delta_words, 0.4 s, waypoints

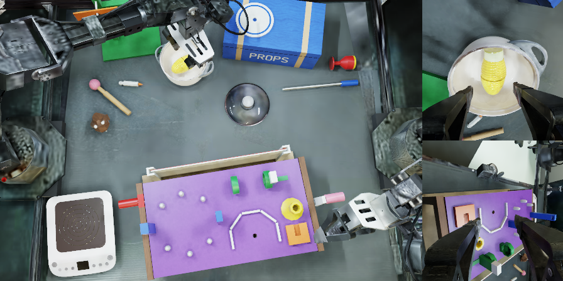R 197 708 -22, -59 64 -49, -70 -71 -8, 41. L -76 884 403, -6 100 -3, 58 1 -81, 51. Camera 949, -1 98 21, 100 1 0

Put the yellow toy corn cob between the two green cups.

R left 16 up 7 away 8 tipnear 16 cw 13 tipright 2 open 1 L right 2 up 6 near 1 tipright 1 open 1
